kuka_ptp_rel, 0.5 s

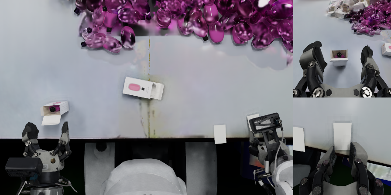R joints -144 -88 114 -137 -75 -27 54, 124 -315 20, 36 10 -93, 25 -97 -1, 30. L joints 111 -26 -20 -125 15 57 75, 177 250 139, 97 2 -23, 2 -100 1, 75. Camera 328 -5 863, -12 1 -99, -1 -100 -1

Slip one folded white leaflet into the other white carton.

R: PTP_REL {A1 8.55, A2 2.82, A3 -1.41, A4 -0.03, A5 2.97, A6 2.37, A7 9.43}
R: GRIP(27.6)
L: PTP_REL {A1 -8.30, A2 14.97, A3 -1.09, A4 -8.10, A5 20.73, A6 -10.46, A7 -29.35}
L: GRIP(75.0)
